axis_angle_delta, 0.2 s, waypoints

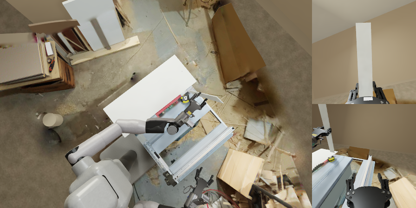R 469 -327 213, 93 25 -25, 26 -97 0, 70. L 728 44 298, 96 13 23, 19 -95 -25, 46. Camera 410 89 1201, 9 10 -99, 78 -63 0

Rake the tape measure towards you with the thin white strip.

left position: 0.3 -0.5 -0.1; rotation: 0.50 -0.48 0.72 0.6; gripper: 0.0
